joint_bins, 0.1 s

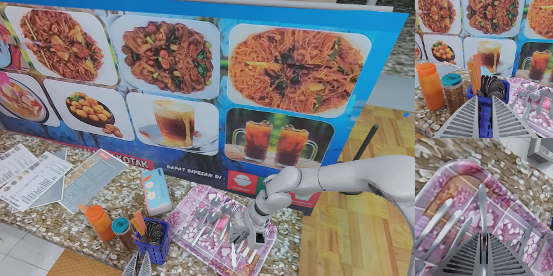R joints 63 -29 -144 -100 -9 25 20, 442 -30 63, 0 34 -94, 0 94 34, 10. L joints 139 48 -16 -157 -34 -5 40, 336 271 199, 93 3 -37, 4 -100 1, 21. Camera 20 46 1029, 71 1 -70, -1 -100 -3

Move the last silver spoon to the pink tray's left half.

128 128 128 128 128 128 128 0 128 128 128 128 128 128 128 46
